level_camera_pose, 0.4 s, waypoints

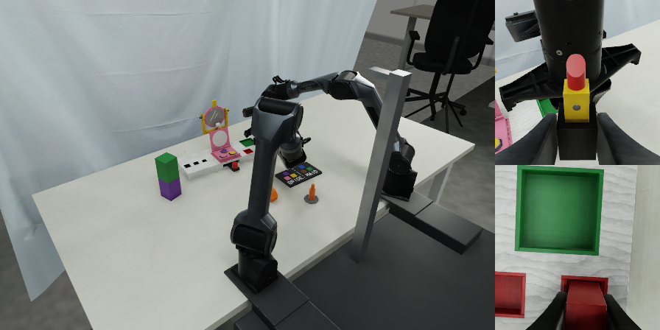R 51 670 1190, -14 97 22, 85 0 53, 19. L 87 575 1062, -18 23 95, 98 14 15, 24. Camera 722, 0 54 84, 100 0 0
R513667547486597522585500553019 L522644515482523595598514515024

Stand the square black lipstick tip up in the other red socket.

R513668547486597521585501552007 L522644515481523595598514515012
